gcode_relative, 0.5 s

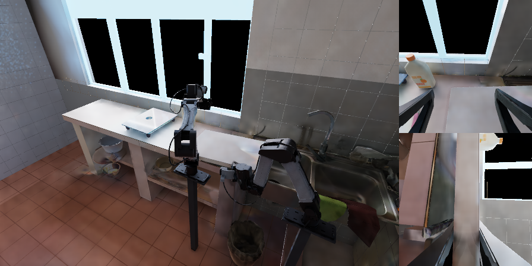R 136 110 62, 76 63 -15, 12 9 99, 27. L 265 382 345, 94 9 -32, 10 -99 1, 84. Camera -717 -184 817, 73 45 -52, 52 -85 -1

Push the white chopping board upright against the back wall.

T1 G91 G1 X37.1 Y10.9 Z34.1 A-2.9 B5.5 C-9.1 S0.0
T2 G91 G1 X-8.9 Y-9.6 Z0.7 A-14.2 B-3.1 C1.7 S66.9
